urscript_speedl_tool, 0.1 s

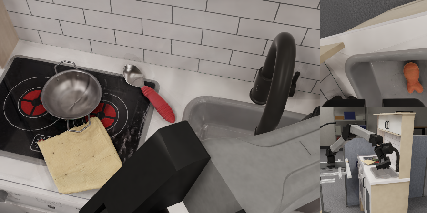R 197 518 282, 4 89 46, -49 42 -76, 0. Camera 632, 0 85 53, 100 0 0

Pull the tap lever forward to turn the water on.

speedl(in_tool([-0.065, -0.105, -0.013, 0.60, -0.35, 0.12]), a=5)
rq_move(255)
